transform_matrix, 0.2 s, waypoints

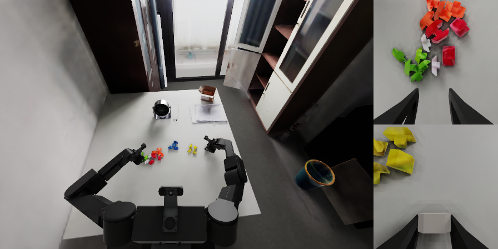R 590 -235 19, 30 50 -81, 86 -51 0, 37. L 444 261 101, 29 -23 -93, -65 -76 -1, 38. Camera -98 -53 1158, 63 -1 -77, -1 -100 1
right matrix: 0.415 0.858 0.302 0.590 0.694 -0.513 0.505 -0.235 0.588 0.000 -0.809 0.019; gripper: 0.037
left matrix: 0.706 -0.649 0.285 0.444 -0.605 -0.761 -0.235 0.261 0.369 -0.007 -0.929 0.101; gripper: 0.038

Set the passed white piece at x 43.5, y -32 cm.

right matrix: 0.410 0.860 0.304 0.590 0.690 -0.510 0.513 -0.235 0.596 -0.001 -0.803 0.018; gripper: 0.032
left matrix: 0.711 -0.650 0.268 0.439 -0.610 -0.760 -0.223 0.261 0.349 -0.005 -0.937 0.083; gripper: 0.040
